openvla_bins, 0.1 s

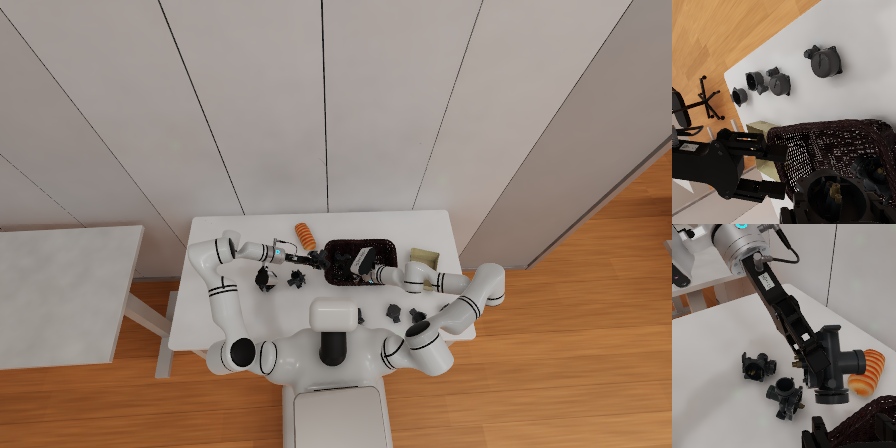R 10 160 1315, -68 -1 73, 50 -74 45, 51. L -76 141 1321, 80 22 56, -59 11 80, 54. Camera 1444, 0 -51 -86

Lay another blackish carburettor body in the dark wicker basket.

126 127 129 127 128 128 210 128 128 128 128 128 128 52
